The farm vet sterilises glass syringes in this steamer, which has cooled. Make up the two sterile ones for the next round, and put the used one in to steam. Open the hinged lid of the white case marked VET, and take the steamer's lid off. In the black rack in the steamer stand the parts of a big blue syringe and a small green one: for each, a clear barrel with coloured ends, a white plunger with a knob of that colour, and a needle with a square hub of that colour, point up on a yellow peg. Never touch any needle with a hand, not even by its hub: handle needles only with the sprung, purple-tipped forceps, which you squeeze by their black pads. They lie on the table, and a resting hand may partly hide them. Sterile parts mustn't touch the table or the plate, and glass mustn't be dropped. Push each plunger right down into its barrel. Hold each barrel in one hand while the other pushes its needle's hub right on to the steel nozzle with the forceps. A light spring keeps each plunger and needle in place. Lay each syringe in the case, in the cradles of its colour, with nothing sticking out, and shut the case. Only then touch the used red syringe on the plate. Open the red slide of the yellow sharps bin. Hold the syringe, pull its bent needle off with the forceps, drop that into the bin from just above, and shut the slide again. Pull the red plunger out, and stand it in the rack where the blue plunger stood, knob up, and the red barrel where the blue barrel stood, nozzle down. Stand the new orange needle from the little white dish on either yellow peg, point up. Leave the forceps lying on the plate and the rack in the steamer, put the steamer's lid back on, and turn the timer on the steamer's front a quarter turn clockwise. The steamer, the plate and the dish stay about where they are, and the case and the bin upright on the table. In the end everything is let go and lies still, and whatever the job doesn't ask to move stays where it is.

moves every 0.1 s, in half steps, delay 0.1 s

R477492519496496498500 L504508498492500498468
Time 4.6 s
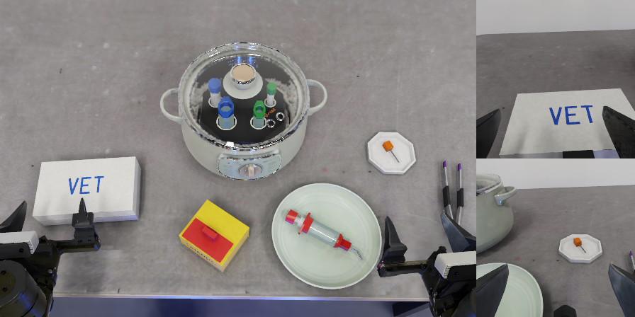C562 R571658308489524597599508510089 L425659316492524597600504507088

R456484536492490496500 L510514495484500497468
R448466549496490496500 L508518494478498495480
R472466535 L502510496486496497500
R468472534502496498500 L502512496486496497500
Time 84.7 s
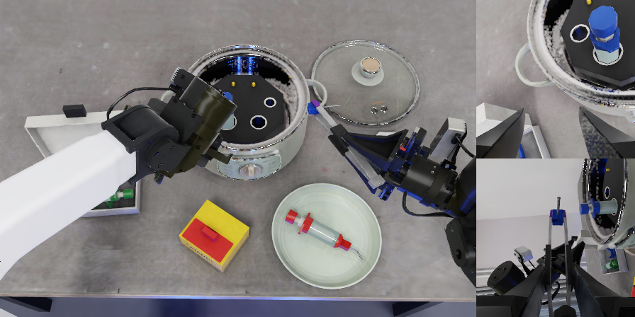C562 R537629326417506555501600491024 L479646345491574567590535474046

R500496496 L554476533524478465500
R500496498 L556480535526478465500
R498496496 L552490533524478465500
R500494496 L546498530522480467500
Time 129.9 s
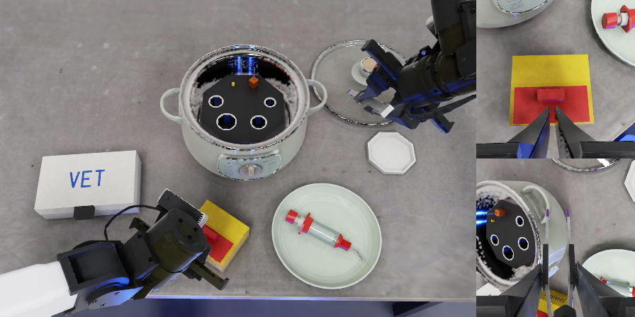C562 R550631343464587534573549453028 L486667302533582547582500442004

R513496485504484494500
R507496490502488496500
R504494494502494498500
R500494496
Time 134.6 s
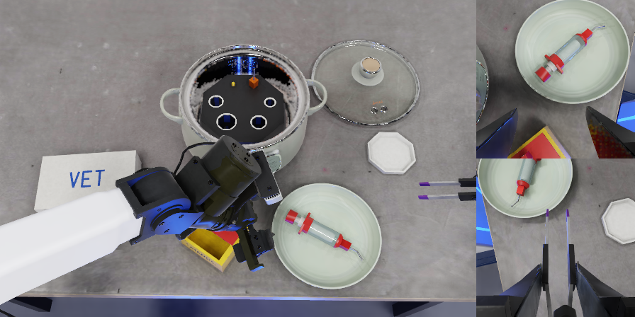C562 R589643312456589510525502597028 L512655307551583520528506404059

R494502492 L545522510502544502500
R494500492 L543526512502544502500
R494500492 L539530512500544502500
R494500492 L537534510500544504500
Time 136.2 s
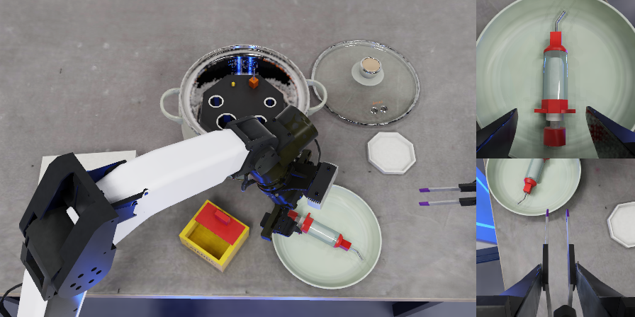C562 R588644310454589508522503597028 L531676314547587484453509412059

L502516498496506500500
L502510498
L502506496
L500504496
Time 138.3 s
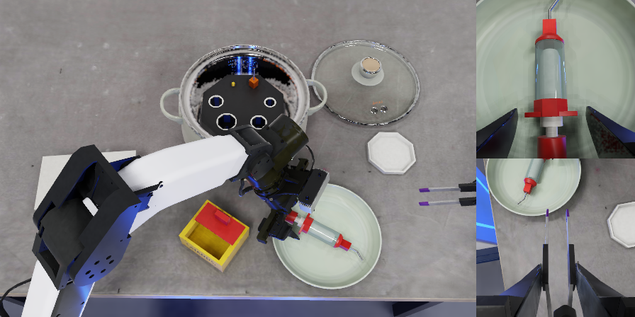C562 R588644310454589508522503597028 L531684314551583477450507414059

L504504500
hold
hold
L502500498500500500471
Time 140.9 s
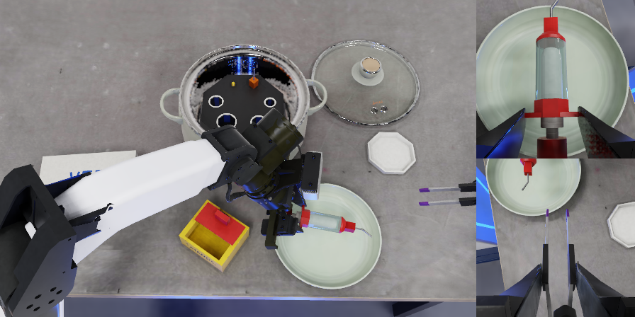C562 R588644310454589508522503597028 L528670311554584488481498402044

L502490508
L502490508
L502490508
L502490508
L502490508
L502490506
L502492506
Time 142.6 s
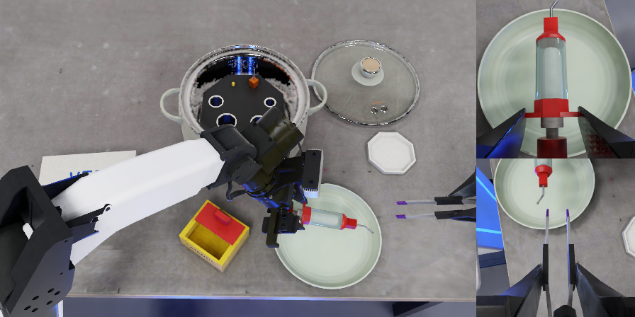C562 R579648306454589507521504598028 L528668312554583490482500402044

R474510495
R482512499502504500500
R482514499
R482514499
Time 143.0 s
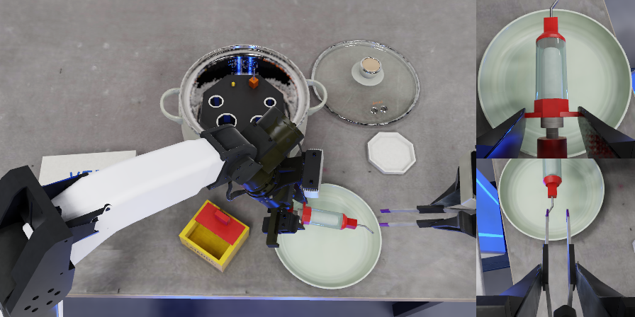C562 R573651304454589507522504597028 L528668312554583490482500402044

R486512501
R488510503
R488508503
R488508501
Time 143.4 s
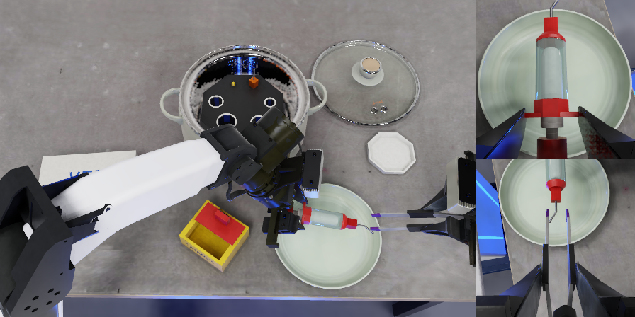C562 R570653303454589507523504597028 L528668312554583490482500402044

R488508501
R492506502
R498502504
hold
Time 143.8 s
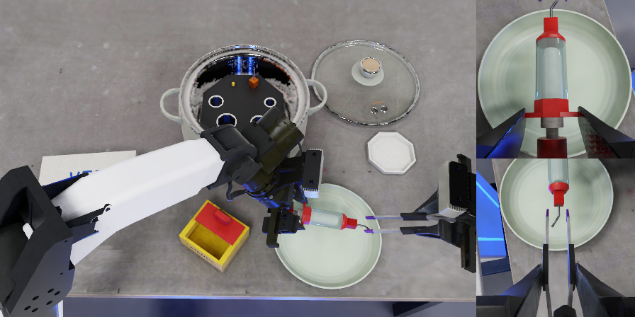C562 R569654303454589507523504597028 L528668312554583490482500402044

hold
hold
hold
hold
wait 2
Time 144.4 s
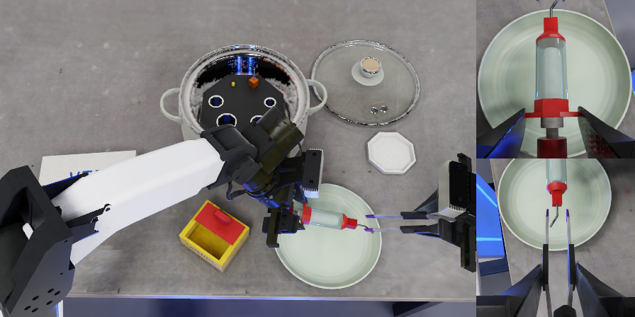C562 R569654303454589508523503597028 L528668312554583490482500402044

hold
R496506500500500502500
R494512500500500506500
R494514500500500508500
R494516502500498508500
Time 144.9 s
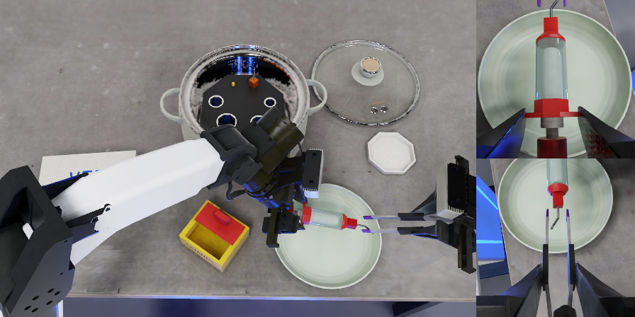C562 R567656303452587508523504597028 L528668312554583490482500402044

R496516502
R496516502
R498508502
hold
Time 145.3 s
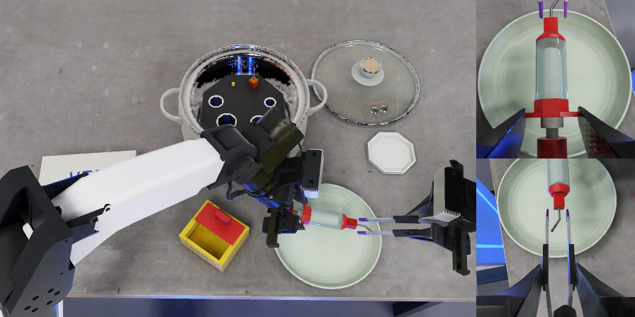C562 R567659303450586508523504597028 L528668312554583490482500402044

hold
hold
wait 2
R500500502500500500481
R500500500500500500481
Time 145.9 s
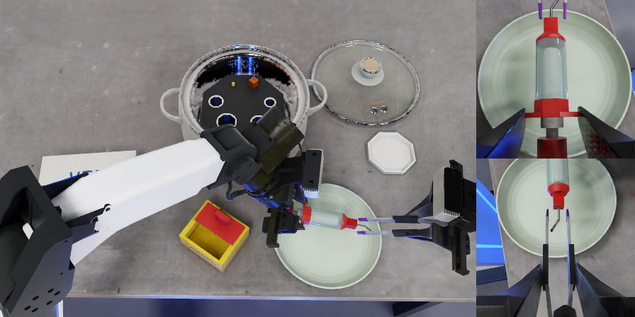C562 R567659303450586508523504597020 L528668312554583490482500402044

R500500500500500500489
R500500500500500500490
R500500500500500500490
R500500500500500500490
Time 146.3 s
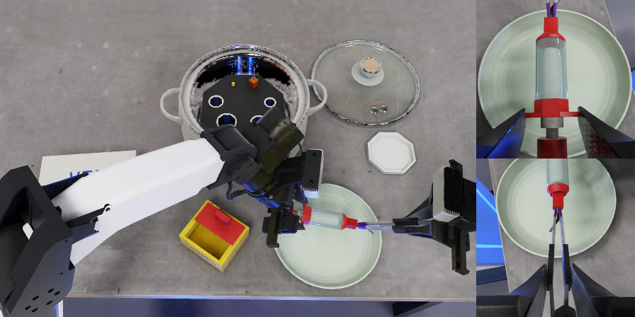C562 R567659303450586508523504597019 L528668312554583490482500402044

R512500497
R524500495
R520500495
R522502493 L496502500
R524504493 L494502500
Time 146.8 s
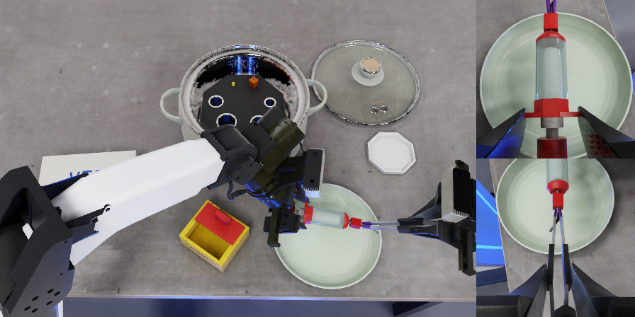C562 R569658303448585509523504597019 L529668312555583490482501402044

R526502493 L496502500
R516502493
R514502493
R516502493
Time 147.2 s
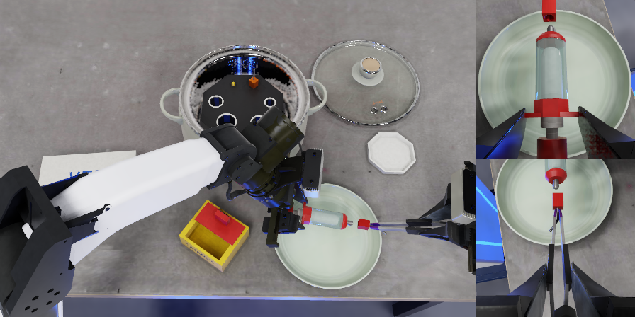C562 R572658303449586509523503597019 L528668312554583490482500402044

R520502493
R518502491
R512502491
R508502494
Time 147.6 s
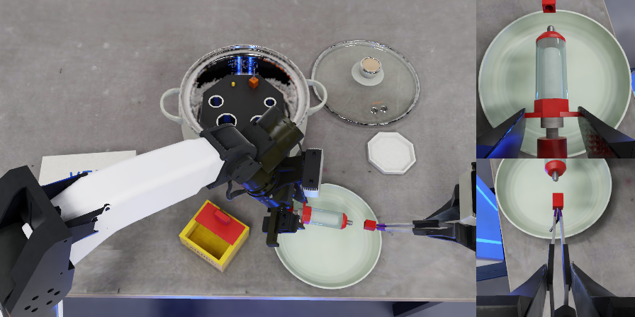C562 R575658302449586509523503597019 L528668312554583490482500402044

R506502496
R504502496
R504502494
R504502496
R504502496
R504502494
R504502494
R504502496
R504502494
R504502494
R504502496
R504502494
R504502494
R504502494
R504502494
R504502496
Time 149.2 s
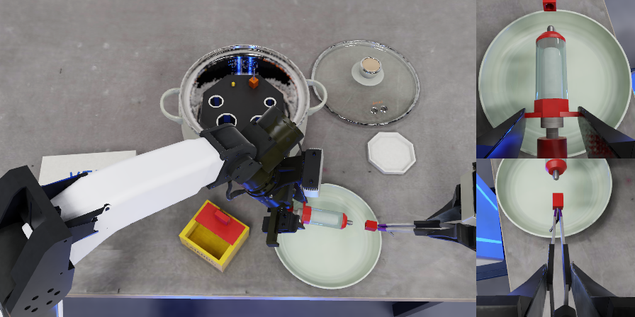C562 R575658302449586509522503597019 L528668312554583490482500402044

R502502496
hold
hold
L496488504494486498490
L492476508486472499490
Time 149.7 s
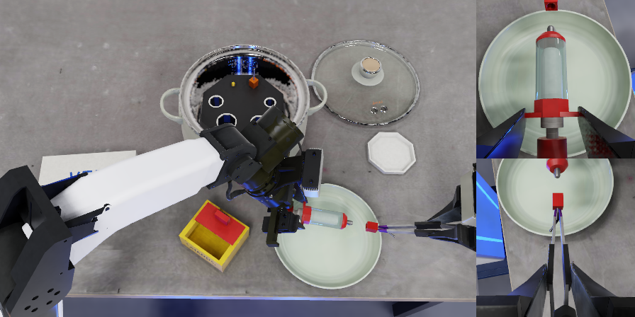C562 R575659302450586508522504597019 L528668312555583490483500401044

L489468513482462497490
L489468513480460497490
R470498496500504502490 L489474511482464499490
R442498493502508504490 L489480511484468499490
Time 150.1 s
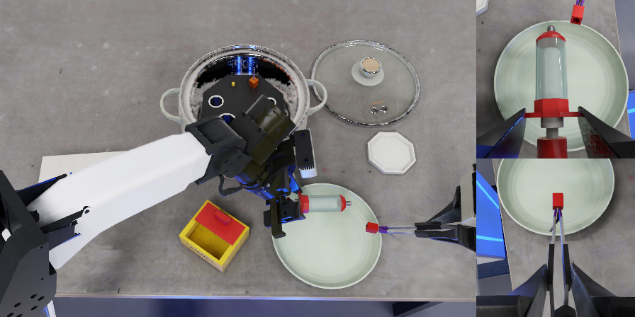C562 R574659301450586508522504597019 L526662315558581495507489401044

R426496496502514506490 L488482509484472499490
R452496504502512506490 L492490506490482499490
R452494504502514506490 L492490504490482499490
R436492501502514506490 L492486506488478499490
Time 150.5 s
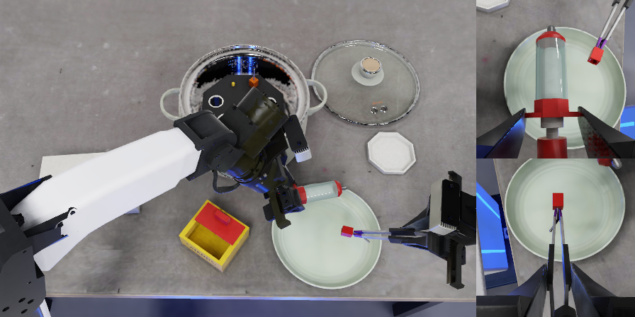C562 R563659299449585511528504596019 L525659317559581497521482404044

R424488500504514508490 L491480510486474499490
R454492504502512506490 L494488506490484499490
R454494504502514504490 L494486508492482498490
R438492501502514504490 L493482510490478497490
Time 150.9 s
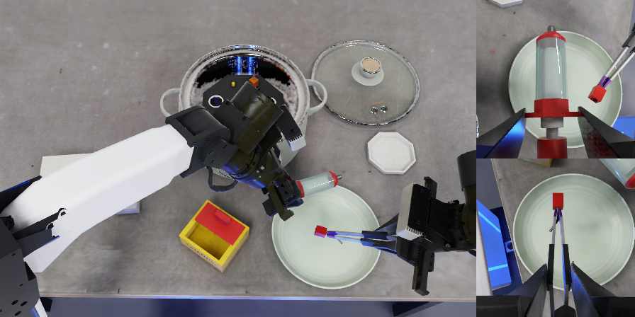C562 R552658297448584514532504595019 L524657318560580499531476408044

R426488502504516506490 L489478513488474497490
R456492510504514506490 L492488508492484498490
R454492510504516506490 L492490508490484499490
R438490505504516504490 L491486510488478497490
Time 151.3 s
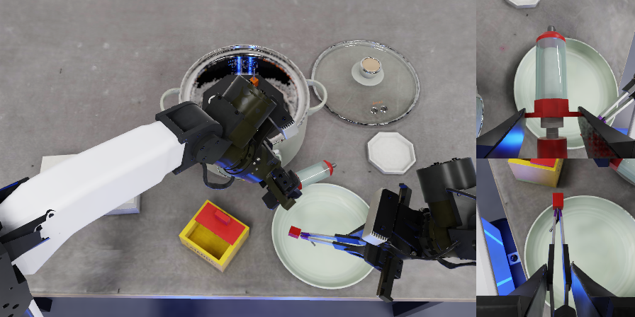C562 R542657296447583517538505593019 L522654320561579502542469414044

R424486504506516506490 L491480514486474495490
R454490510506514506490 L496484508492484496490
R453490512506516506490 L494486508492484496490
R436492507506516506490 L493482510490480497490
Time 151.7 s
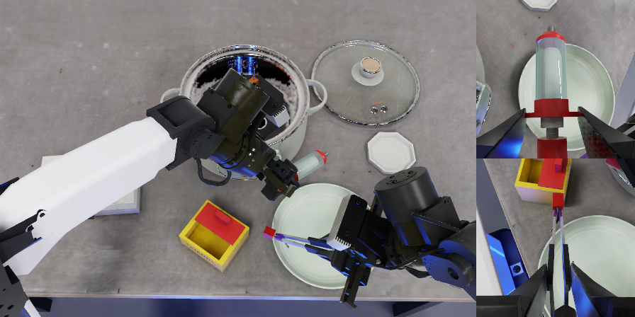C562 R531657294447582521543504590019 L521652322562578504552463423044

R420490506507516510490 L489480515486474495490
R451490513504514508490 L492486508492482496490
R449494513506514508490 L492486508492484496490
R434498507506516508490 L493486510490480497490
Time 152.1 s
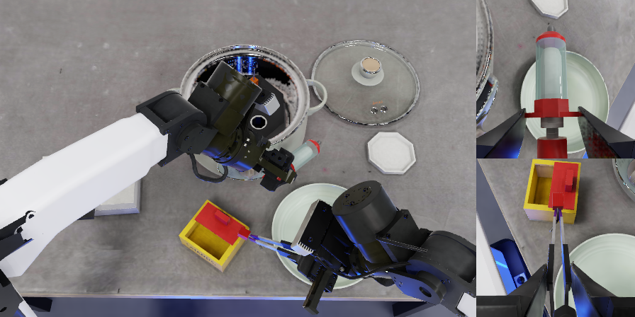C562 R519658293448582525549504587019 L519649324563577507560456433044

R418498504507516510490 L489484515486474495490
R424512508509518510490 L487480517486472493490
R429526512509518512490 L487478519486472493490
R442528511507516512490 L489480517486476495490
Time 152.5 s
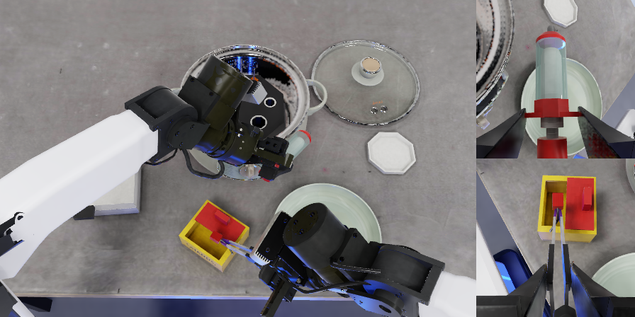C562 R506663291448581529555504584019 L516646327564576511569449449044

R465508514507510510490 L489478517484472493490
R481490515506506508490 L485476519482466491490
R489488513506504506490 L483476523479464489490
R491488510506504506490 L481476525479462489490
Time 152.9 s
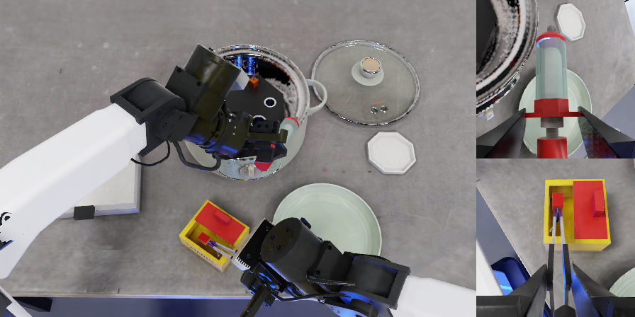C562 R503666292448580531557505582019 L514643330565575514574442467044

R489488511504504506490 L481474525479462487490
R491488510504504506490 L483472525479464487490
R491488510504502506490 L483472527479464487490
R491488510504502506490 L483474525479464485490
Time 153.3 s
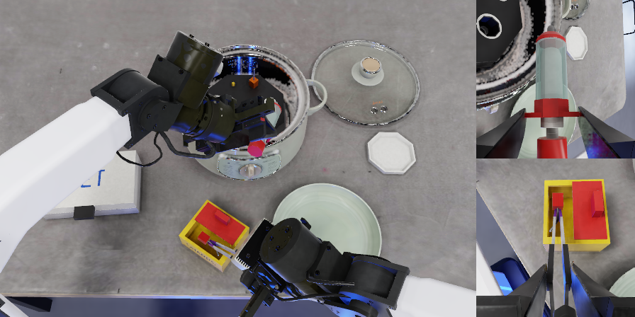C562 R503666292448579532558505582019 L510638335566572520574433497044

R491488510506502506490 L481476525479464485490
R491488510506502506490 L481476525479464485490
R491488510504502506490 L481476527479464485490
R491488510504502506490 L481474527479464485490
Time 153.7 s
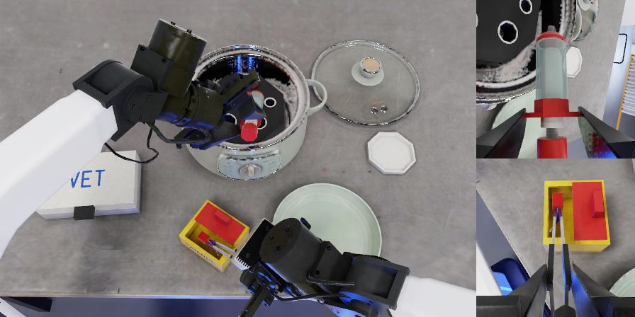C562 R503665292448579532558505582019 L506636339567571525568429520044

R490490509504502506490 L481474527479464483490
R490490509506502506490 L479478527479464483490
R490488509506502506490 L479478527479466483490
R491488510504502504490 L481476529481466481490
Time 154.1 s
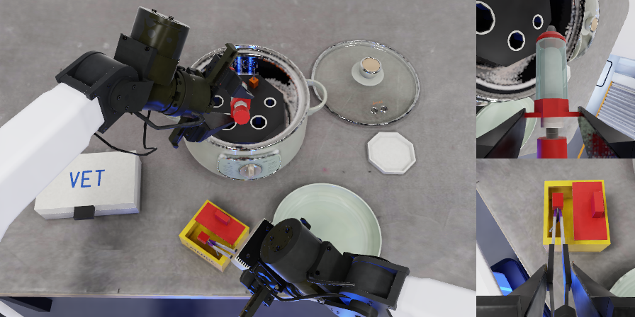C562 R503666292448579532558505582019 L502632344567568531551428547044

R491488510504502504490 L481476529481466481490
R493490510504502504490 L479478529479466481490
R492490508504502504490 L479480529479466481490
R492490508504502506490 L479482529479466481490
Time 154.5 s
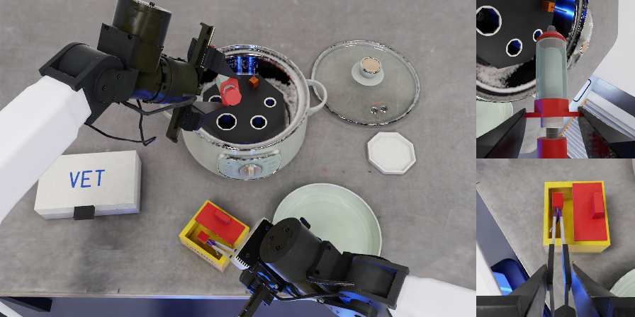C562 R503665292448579532558505582019 L498628350567565536531432566044

R493490510504502506490 L479482529479466479490
R492490508504502506490 L477482529481466479490
R490488509506502506490 L479486529481466479490
R491488510506502506490 L479486529479466479490
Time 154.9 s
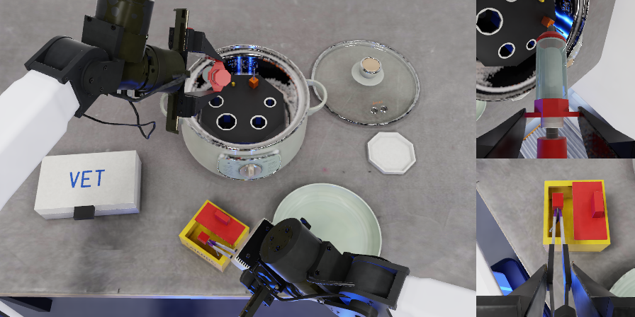C562 R503666292448579532558505582019 L494626354566563541510438578044

R491488510504502506490 L478486531479468477490
R491490510504502504490 L476488533481468477490
R490490509504502504490 L479490529481470479490
R492490508504502504490 L483492525483474481490
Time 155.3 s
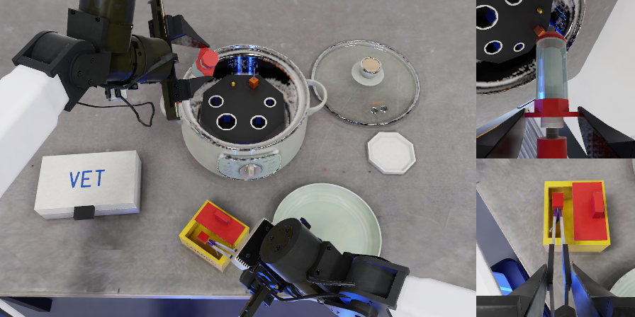C562 R503665292448579532558505582019 L490624359566559547485450585044

R493488510504502506490 L485496521487480485490
R493488510504502506490 L493498514493488490490
R490488509504502506490 L495498512494490492490
R490490509506502504490 L493500512494488492490
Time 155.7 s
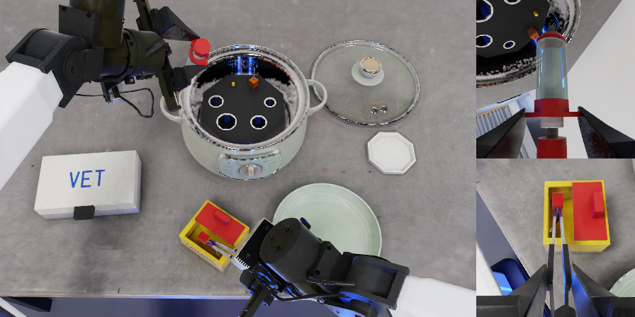C562 R503665292448579532558505582019 L487623363565558550471458586044

R491490510506502504490 L491500514491486490490
R493490510504502506490 L489500517491486490490
R493488510504502506490 L489502515491486490490
R490488509504502506490 L495502510496492494490
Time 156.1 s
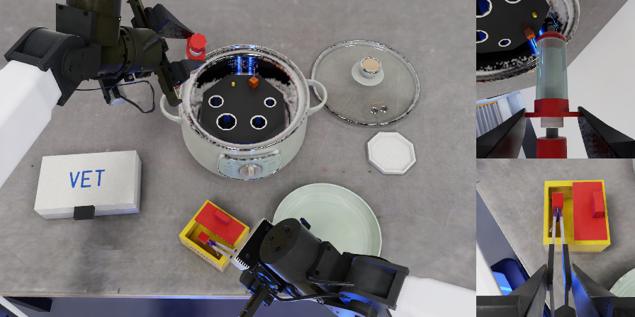C562 R503666292448579532558505582019 L485623365564557552462465586044

R491488510504502506490 L498500504
R491490510504502506490
R491488510506502506490
R491488510506502504490
R492490508504502504490
R492490508504502504490
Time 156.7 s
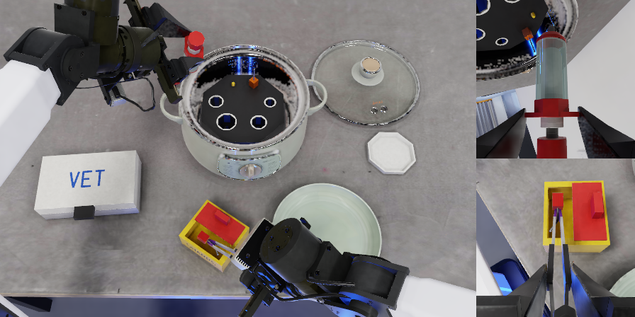C562 R503665292448579532558505582019 L485623365564556552460466585044

R492490508504502506490
R493490510504502506490
R491490510504502506490
R490488509504502506490
R490488509504502504490
R490488509504502504490
R491490510504502506490
R493490510504502506490
R490490509504502506490
